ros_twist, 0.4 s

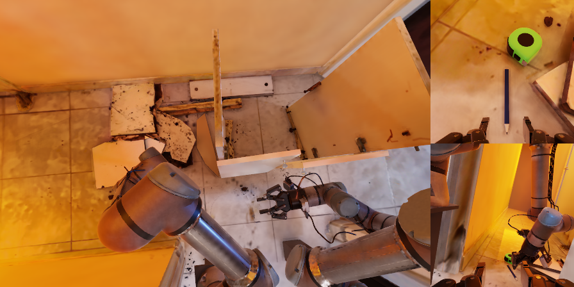R 273 -1 297, -10 98 -19, 97 14 20, 45. L 362 426 73, -15 33 -93, 89 46 2, 45. Camera 406 214 1241, 14 -6 -99, -9 -99 5

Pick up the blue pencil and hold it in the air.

right_twist: {linear: {x: 0.002, y: 0.001, z: -0.016}, angular: {x: -0.02, y: -0.02, z: -0.03}}
right_gripper: {position: 0.045}
left_twist: {linear: {x: -0.001, y: 0.003, z: -0.018}, angular: {x: 0.00, y: 0.01, z: 0.00}}
left_gripper: {position: 0.045}
